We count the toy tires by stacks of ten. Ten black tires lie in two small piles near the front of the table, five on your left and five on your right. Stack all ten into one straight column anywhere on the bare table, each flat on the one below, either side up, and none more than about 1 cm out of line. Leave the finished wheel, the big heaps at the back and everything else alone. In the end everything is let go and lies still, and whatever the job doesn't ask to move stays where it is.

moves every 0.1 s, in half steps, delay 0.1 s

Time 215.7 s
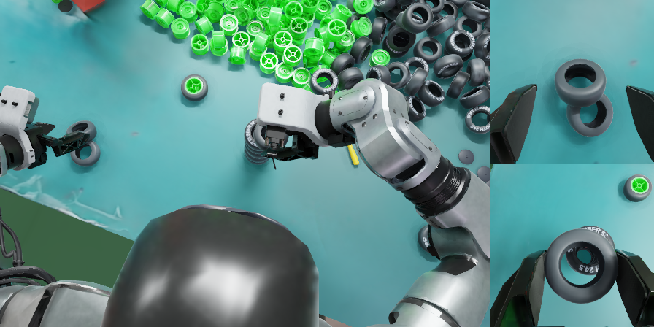C577 R509640296438578504513505599048e563609260 L428667306538578549592472473071e422621243

R484518520 L518534506496494499500
R493520514 L515534505
R497520507 L511530506
R501514504 L507522505
R500514500 L507516505
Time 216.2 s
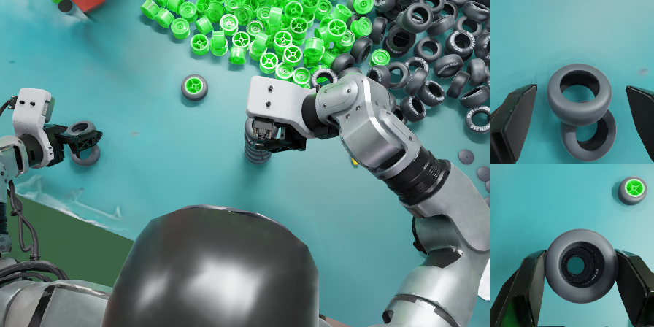C577 R506644299438578505515505599048e560610262 L431673307536579549593471478071e424625245

R500508500500500500525 L505510503500500500467
R500504498500500500525 L504506501500500500467
R500502500500500500516 L504504501500500500481
L504502501500500500491
L504502501500500500491
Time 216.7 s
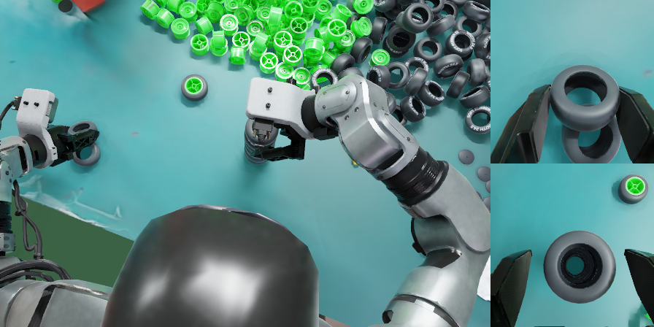C577 R506645300438579506515504599071e560611262 L431674308536580549593471479047e425625245

L504502501500502500492
L504502501
R503490497 L504488501
R508478498 L504472501
R514460497 L508452500503506497490
R516444497 L511438502509510496490
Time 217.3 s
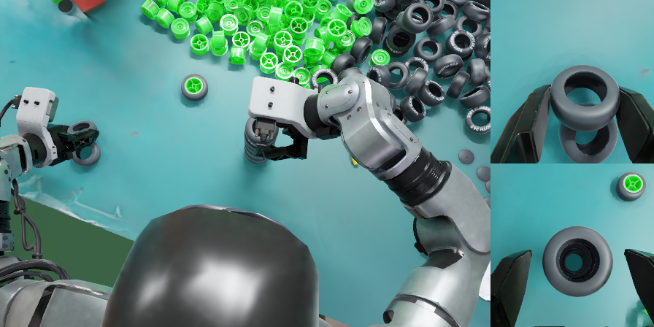C577 R507644300439579506515504599071e561610262 L431673308535580548594472478047e424625245

R517436494 L518440500515518495490
R517432492 L527440500521526492490
R511454494 L519458504517520492490
R503476495 L511474506509510496490
R499492496 L505488503
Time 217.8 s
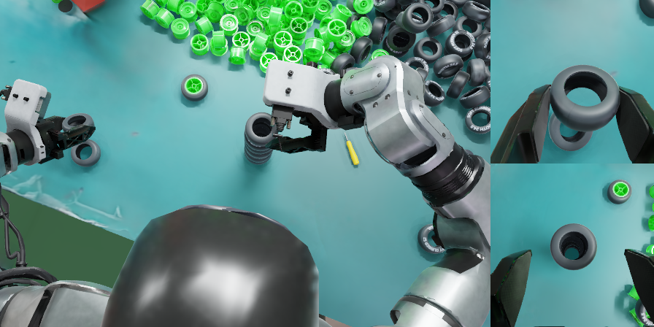C577 R511632300439579507515503599071e563603262 L434662307543575551590473465047e422621242

R500492498 L502492502
R500492498 L500494502
R500494498 L500494502
R498496500 L502494500
L502496500
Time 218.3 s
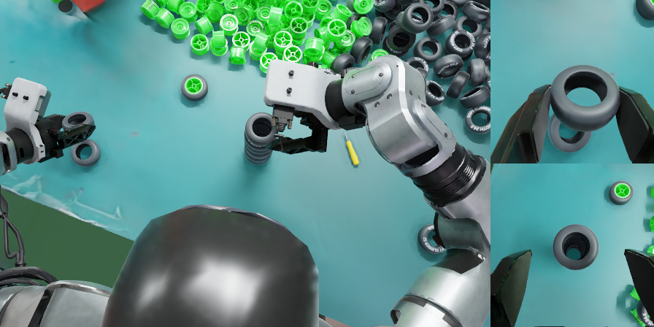C577 R511632299439579506515504599071e563603262 L434661308543574551589473464047e421621242

hold
hold
hold
R524504487500506500500 L517490494503506497490
R548508474500512500500 L532478489509512496490
R562512462502516500500 L548466488513516495490
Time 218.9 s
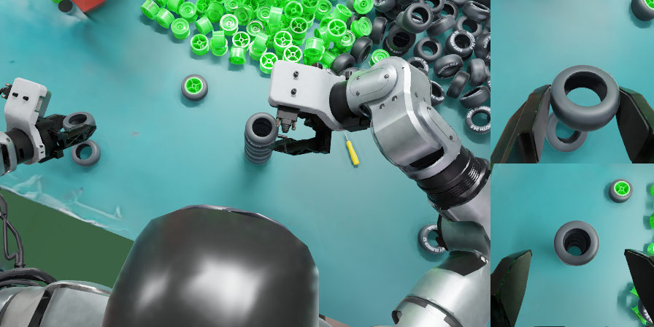C577 R512631299439579507516504599071e564603261 L435661307544574551589473463047e421621242

R562510462502516502500 L554462486515518495490
R560508463502514502500 L554462486515516495490
R560508465504514501500 L554464486516516497490
R560510465506514501500 L554464486516516497490
R558510467506514501500 L554466484516516497490
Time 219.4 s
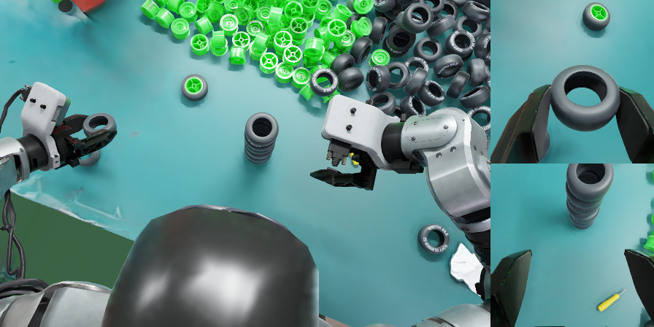C577 R529636289441579515531506595071e575605244 L448652304555566551581474447047e422621237

R558510467506514501500 L554466484515516495490
R561512469506514501500 L556466484515516495490
R561512469506514501500 L556468484513516495490
R560510473508514500500e502502430 L555472482513516495490
R564512474508516500500e496510433 L557472482513518495490
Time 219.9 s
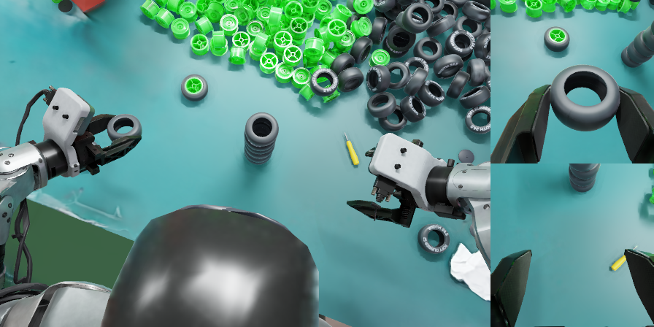C577 R543641280442579522543506590071e579603226 L460645300564558550572478434047e422623236

R569514477507516496500 L558472484515516495490
R570520475507516494500 L560474483515516495490
R569526471505516495500 L563476480513518495490
R569528469503516495500 L563478478513518495490
R569532469503516495500 L563482478511518496490
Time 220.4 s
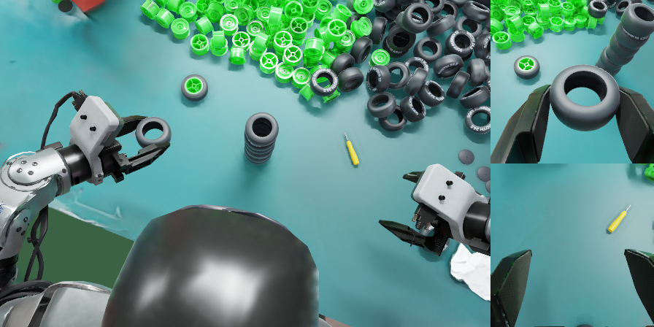C577 R557646273445577532555504583071e577606212 L473638296573550547561484422047e424625237

R570538465501518496500 L565486478511518496490
R568540463499516496500 L563486478511518496490
R565542462499516496500 L564490476511518494490
R563546460497516497500 L565492478511516494490
R557544459497514497500 L561492481511516494490
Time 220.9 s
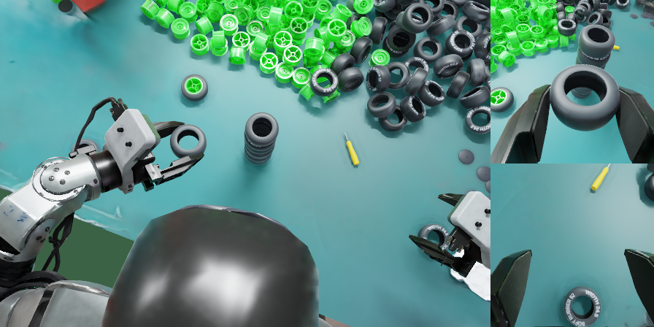C577 R571653267451576542566501575071e574610206 L486634292580543541549491413047e425628241

R542534467495510497500 L542496487507510496490
R532530469496508499500 L532498489508508498490
R529528471494508499500e502492498 L531498491508506498490
R525528472494506499500e502492498 L529496494507506496490e499496513
R519522475496506501500 L525498495505506497490e496492511
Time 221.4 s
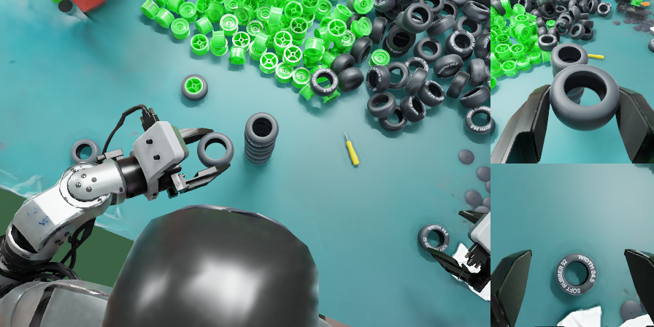C577 R580659262455577545571501570071e573612205 L495633289584539537542496409047e428630244

R516518478496506501500 L522498495503506497490
R512516481 L518500496
R510516481496504501500 L516500499502502498490
R512516479 L516500497
R512518479494504499500 L518498496503504497490
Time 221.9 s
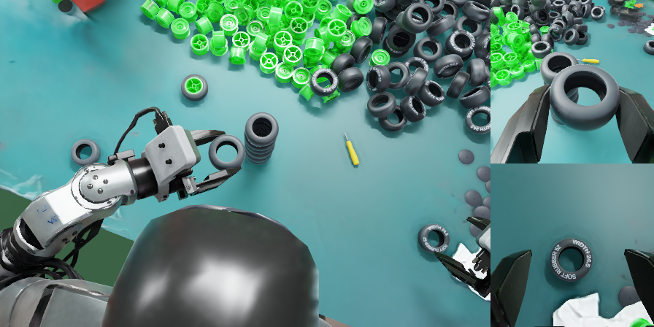C577 R584661261457576548574500567071e573612205 L498632288586537535538498408047e427629246

R508516480494502499500 L513500495e495492507
R503514483e503488497 L508500498e493490504
R501510484e503486497 L504498501
R499506486 L504500501
R499506488
